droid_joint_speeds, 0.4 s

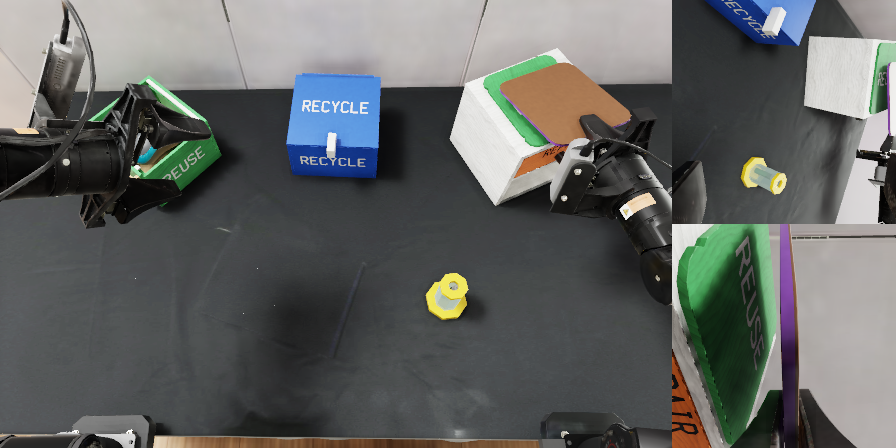R joints -14 95 -25 -25 -59 -82, 402 -320 183, 97 14 -17, 17 3 98, 4. L joints 0 69 -56 -47 58 -15, 288 171 292, 44 -62 -65, 35 -55 76, 78. Camera -1 -5 718, 44 3 -90, 0 -100 -3

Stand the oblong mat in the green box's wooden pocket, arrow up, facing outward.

[0.06, -0.40, -0.11, -0.23, 0.47, 0.44, 1.00, 0.00, 0.00, 0.00, 0.00, 0.00, 0.00, 0.21]
